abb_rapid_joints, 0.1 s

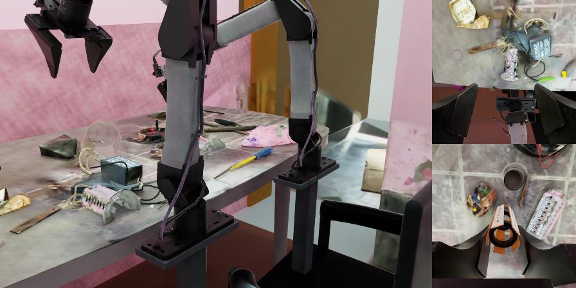R joints 19 94 69 -32 8 12, 372 -117 108, 55 5 -83, 9 -100 0, 38. L joints 12 85 110 -86 5 10, 274 281 309, 49 2 -87, 1 -100 -2, 87. Camera -558 813 443, 62 -73 -30, -76 -65 0
T_ROB_R: MoveAbsJ [18.9,94.1,69.0,-32.2,7.6,11.8], vmax, fine, tool0;
T_ROB_R: g_MoveTo 38.1;
T_ROB_L: MoveAbsJ [11.9,84.7,110.1,-86.5,4.5,10.4], vmax, fine, tool0;
T_ROB_L: g_MoveTo 87.0;

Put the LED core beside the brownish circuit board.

T_ROB_R: MoveAbsJ [18.8,95.1,64.6,-27.7,7.4,11.7], vmax, fine, tool0;
T_ROB_R: g_MoveTo 0.0;
